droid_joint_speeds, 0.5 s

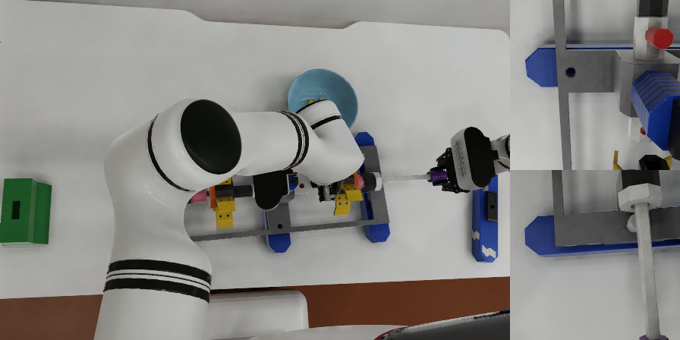R joints 46 71 22 61 102 -50 -258, 330 -331 80, 0 8 -100, 100 6 1, 22. L joints -88 -104 -9 -62 -103 36 19, 313 -71 119, 3 -32 -95, 100 6 1, 22. Camera 153 197 892, 23 -17 -96, -5 -98 17

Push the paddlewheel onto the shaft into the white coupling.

[0.00, 0.00, 0.00, 0.00, 0.00, 0.00, 0.00, 1.00, 0.06, -0.08, -0.03, 0.14, -0.03, 0.02, 0.13, 1.00]
